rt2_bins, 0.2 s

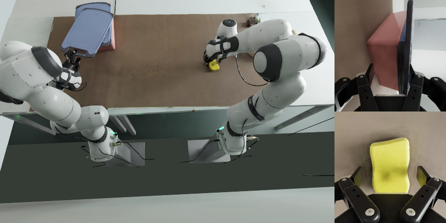R 442 -332 16, 0 0 -100, 24 -97 0, 87. L 489 557 93, 95 -19 -25, 24 -7 97, 60. Camera -289 23 1041, 36 -2 -93, -4 -100 1

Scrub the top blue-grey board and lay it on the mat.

0 127 128 127 128 128 128 2 125 131 129 128 128 129 82
